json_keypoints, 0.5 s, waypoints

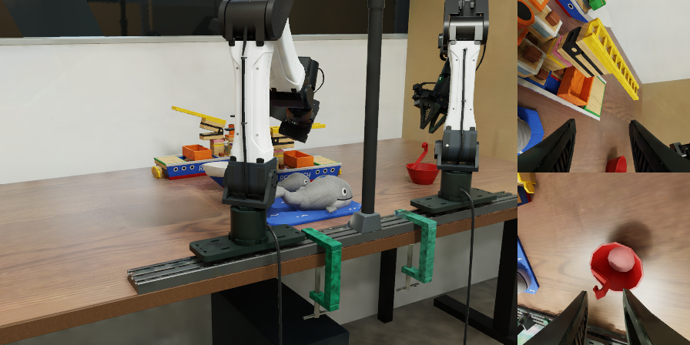R 265 -431 146, 9 38 -92, -13 -91 -39, 29. L 324 -55 166, 77 -48 -42, 14 -51 85, 45. Camera -784 651 379, 86 -46 -24, -47 -88 0
{"right": {"points": [254.8, -475.8, 256.1, 268.6, -408.3, 154.9, 262.3, -452.8, 136.1]}, "left": {"points": [231.7, 2.5, 216.8, 328.7, -71.8, 193.9, 319.5, -38.4, 138.9]}}

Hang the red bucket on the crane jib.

{"right": {"points": [208.6, -491.1, 233.4, 234.3, -432.4, 129.2, 217.4, -473.8, 112.6]}, "left": {"points": [231.7, 2.7, 216.7, 328.8, -71.6, 194.2, 319.7, -38.1, 138.9]}}
